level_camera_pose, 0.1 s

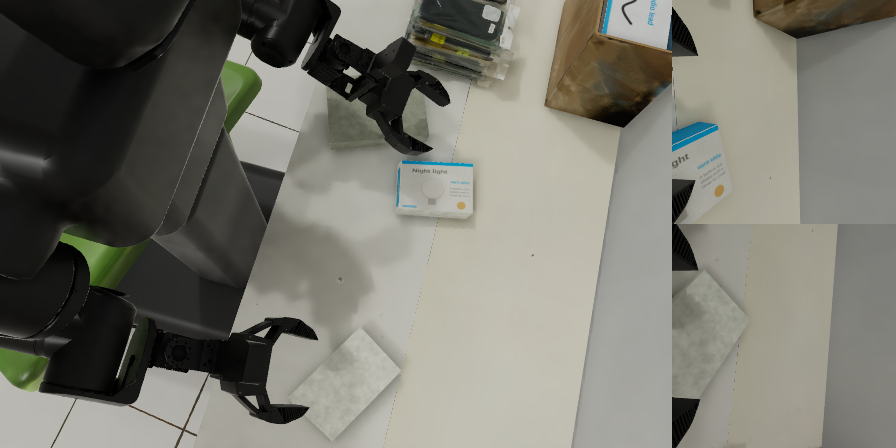R -29 845 10, 81 58 -10, -13 1 -99, 94. L 191 879 426, 83 44 -33, -37 -1 -93, 94. Camera 969, 0 96 28, 100 0 0
R493711253581558490487501401094 L548720356583544467463499407094

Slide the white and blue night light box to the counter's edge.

L552718352579555471467498406080
